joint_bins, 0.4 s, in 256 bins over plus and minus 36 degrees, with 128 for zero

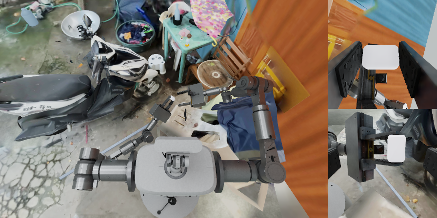R joints 10 91 -73 -75 -107 56 -146, 521 -59 794, -4 93 -36, 100 3 -5, 94. L joints -91 -90 147 -93 -37 -26 -78, 538 -1 767, 70 -59 40, 3 59 81, 38. Camera -120 39 1843, 47 1 -88, 1 -100 -1

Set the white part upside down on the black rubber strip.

121 127 131 136 137 135 123 255 128 128 128 128 128 128 128 0
